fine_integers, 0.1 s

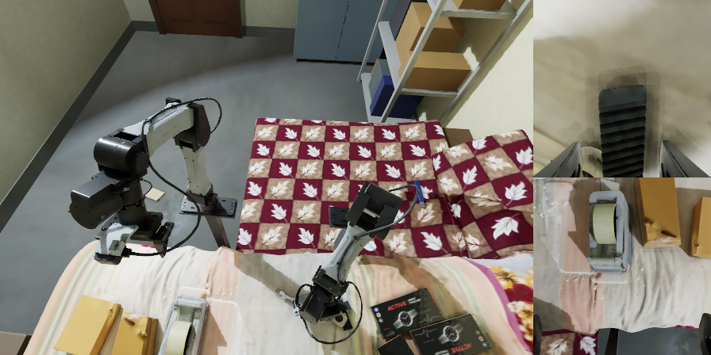R 277 -323 416, 47 1 -88, 1 -100 -1, 98. L 311 166 37, 24 20 -95, -92 -27 -28, 48. Camera 448 -17 1025, -55 -5 -84, -9 100 0
27685,-32269,41553,-30374,-93,-7553,9820,31116,16599,3655,-22885,16739,-1052,4822

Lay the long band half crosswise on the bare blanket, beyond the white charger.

27692,-32266,41566,-30370,-93,-7563,9820,31122,16592,3653,-22863,16786,-1050,4501
